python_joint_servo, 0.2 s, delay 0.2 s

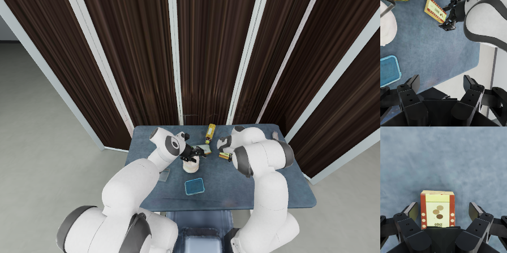R joints 23 27 -19 -127 15 151 59, 545 -224 29, -1 -2 -100, -93 36 0, 79. L joints -15 -29 2 -155 -54 125 -26, 359 33 293, 2 -70 -71, 2 -71 70, 69. Camera -128 72 1120, 67 2 -75, 4 -100 0
right.servo_j([0.404, 0.469, -0.325, -2.211, 0.268, 2.635, 1.024])
right.gripper.move(0.079)
left.servo_j([-0.268, -0.506, 0.043, -2.708, -0.950, 2.185, -0.461])
left.gripper.move(0.069)

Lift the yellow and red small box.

right.servo_j([0.391, 0.504, -0.316, -2.173, 0.314, 2.633, 0.982])
right.gripper.move(0.035)
left.servo_j([-0.268, -0.503, 0.043, -2.706, -0.950, 2.185, -0.458])
